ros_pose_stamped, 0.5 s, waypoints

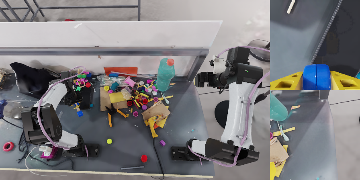R 275 -344 302, 46 1 -89, -1 -100 -2, 94. L 264 370 67, 9 13 -99, 50 -87 -7, 27. Camera -114 -22 892, 50 3 -87, 4 -100 -2
right_pose: {position: {x: 0.2746, y: -0.3437, z: 0.3016}, orientation: {x: -0.972, y: 0.005, z: -0.237, w: 0.009}}
right_gripper: {position: 0.0944}
left_pose: {position: {x: 0.2637, y: 0.3701, z: 0.0673}, orientation: {x: -0.964, y: -0.254, z: -0.061, w: 0.052}}
left_gripper: {position: 0.0268}

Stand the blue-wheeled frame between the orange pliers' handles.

right_pose: {position: {x: 0.2746, y: -0.3437, z: 0.3017}, orientation: {x: -0.971, y: 0.005, z: -0.237, w: 0.009}}
left_pose: {position: {x: 0.2045, y: 0.1672, z: 0.0815}, orientation: {x: -0.890, y: -0.447, z: -0.054, w: 0.080}}
left_gripper: {position: 0.0236}
